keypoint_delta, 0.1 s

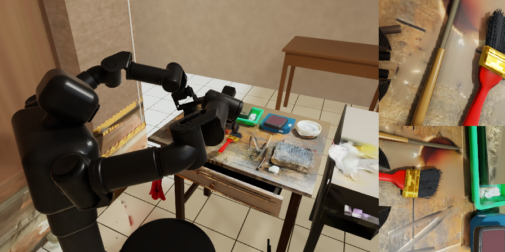R 176 652 1017, 33 75 58, 87 0 -50, 42. L 52 751 1125, 36 93 -8, -22 0 -98, 33. Camera 765, 0 53 85, 100 0 0

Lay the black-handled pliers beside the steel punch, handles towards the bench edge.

R500500500496500502504500498 L499495501507500532493500468
